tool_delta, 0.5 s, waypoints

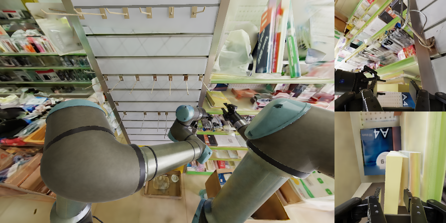R 429 529 643, -18 -1 98, -9 100 -1, 43. L 259 497 532, 61 55 57, -68 0 73, 60. Camera 594, -1 67 75, 100 1 0

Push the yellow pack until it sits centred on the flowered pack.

R497494489501503498499 L500500500500500500499
